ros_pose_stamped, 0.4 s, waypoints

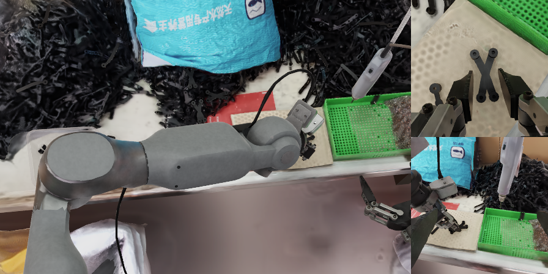R 425 -328 232, 93 27 -26, 28 -96 1, 100. L 559 -214 40, 36 -33 -87, -66 -75 1, 26. Camera 101 5 1143, 39 1 -92, 1 -100 0
right_pose: {position: {x: 0.4247, y: -0.3285, z: 0.2319}, orientation: {x: -0.787, y: -0.116, z: -0.601, w: 0.083}}
right_gripper: {position: 0.1004}
left_pose: {position: {x: 0.5590, y: -0.2143, z: 0.0400}, orientation: {x: 0.905, y: -0.343, z: 0.232, w: 0.094}}
left_gripper: {position: 0.0259}

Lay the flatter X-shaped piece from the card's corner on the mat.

left_pose: {position: {x: 0.5615, y: -0.2135, z: 0.0361}, orientation: {x: 0.904, y: -0.344, z: 0.235, w: 0.091}}
left_gripper: {position: 0.0378}
